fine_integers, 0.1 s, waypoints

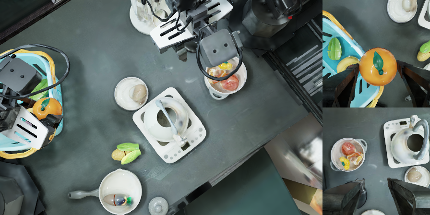R -9 -162 214, -31 2 -95, 11 99 -1, 35. L 73 174 192, 14 -33 -93, -91 -40 1, 59. Camera -125 3 703, 11 -8 -99, -58 -82 0
-910,-16221,21440,-1567,-28199,-35,3472,7279,17413,19240,24324,-15813,4400,5872

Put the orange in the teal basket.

-865,-16257,21384,-1573,-28193,-53,3492,9332,19042,18679,24675,-15244,4239,1764
